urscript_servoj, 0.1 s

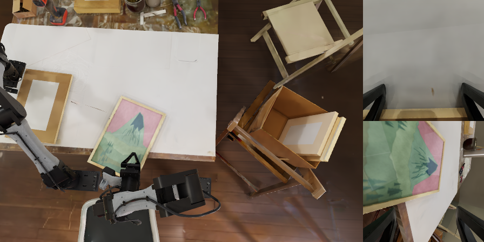R joints 107 84 44 -65 51 27, 77 -28 112, 80 7 -60, 60 -9 79, 76. L joints 34 144 120 -54 -15 -50, 420 561 14, 3 33 -94, 100 -8 0, 98. Camera 20 -223 1039, 24 2 -97, 6 -100 -1
servoj([1.8617, 1.4610, 0.7656, -1.1372, 0.8979, 0.4696]) # right
rq_move(58) # right
servoj([0.5873, 2.5076, 2.0946, -0.9392, -0.2649, -0.8745]) # left
rq_move(1) # left

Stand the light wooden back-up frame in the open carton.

servoj([2.0314, 1.6035, 0.8337, -1.2077, 0.9048, 0.7257]) # right
rq_move(55) # right
rq_move(0) # left
